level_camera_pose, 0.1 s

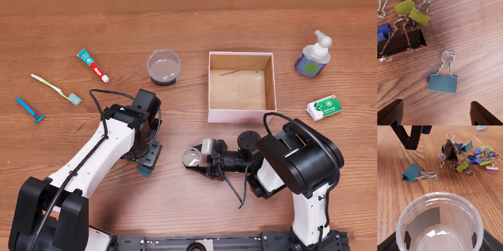R 5 878 210, -94 30 14, 15 1 99, 50. L -132 836 200, -2 100 -6, 94 0 -33, 56. Camera 908, -1 94 33, 100 1 0
R501719303406530514515501599050 L467709300498600494594500467056

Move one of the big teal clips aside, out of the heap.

R501719303406530514515501599045 L464698313501600499600499496057
